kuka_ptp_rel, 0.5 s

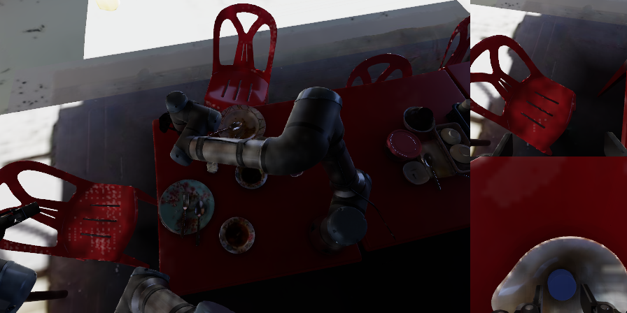R joints -48 -124 -86 -60 90 -9, 594 -35 40, -1 0 -100, 77 -64 -1, 40. L joints -44 -53 -109 -85 70 41, 376 447 427, 51 2 -86, 1 -100 -3, 88. Camera 12 17 1084, 38 -18 -91, -43 -90 0

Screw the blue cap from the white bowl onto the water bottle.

R: PTP_REL {A1 -0.02, A2 -1.03, A3 -0.50, A4 1.41, A5 -0.05, A6 -0.03}
R: GRIP(41.3)
